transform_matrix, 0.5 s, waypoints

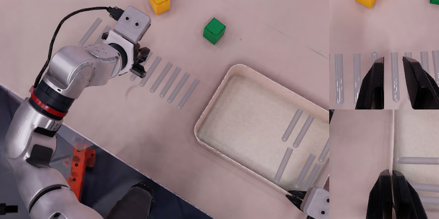R 246 -128 43, 5 76 -65, 99 4 13, 4. L 356 255 50, 61 -11 -78, -7 -99 8, 22. Camera 70 41 922, 22 13 -97, 49 -87 0
right matrix: -0.121 0.991 0.054 0.246 0.648 0.037 0.760 -0.128 0.752 0.127 -0.647 0.043; gripper: 0.004
left matrix: 0.788 -0.071 0.612 0.356 -0.005 -0.994 -0.109 0.255 0.616 0.083 -0.783 0.050; gripper: 0.022

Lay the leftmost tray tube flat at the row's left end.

right matrix: -0.122 0.991 0.054 0.245 0.648 0.038 0.761 -0.128 0.752 0.128 -0.647 0.043; gripper: 0.000
left matrix: 0.805 -0.054 0.590 0.362 0.008 -0.995 -0.102 0.059 0.593 0.087 -0.801 0.068
